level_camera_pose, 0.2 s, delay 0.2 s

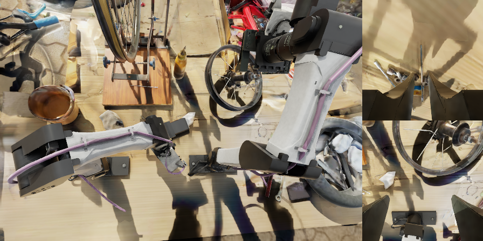R 269 425 288, -1 88 48, 100 1 1, 87. L -18 704 99, 8 99 -11, -78 -1 -62, 19. Camera 712, 12 96 26, 99 -12 0
R567606322499588548600501501087 L495676275508599489422499438019

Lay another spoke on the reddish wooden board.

L495679275508599490422500437019
